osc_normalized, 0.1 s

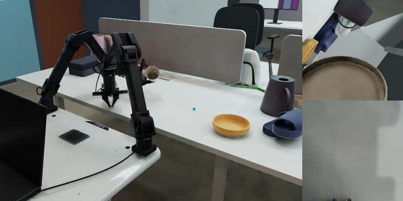R 214 81 13, 14 15 -98, 73 -69 0, 11. L 446 -13 126, 34 -94 -10, 59 13 80, 60. Camera -687 -853 575, 74 56 -39, 60 -80 0

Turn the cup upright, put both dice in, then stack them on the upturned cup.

[-0.001, 0.000, 0.013, 0.000, 0.000, 0.000, 0.96, 0.000, 0.000, 0.000, 0.000, 0.000, 0.000, -0.32]
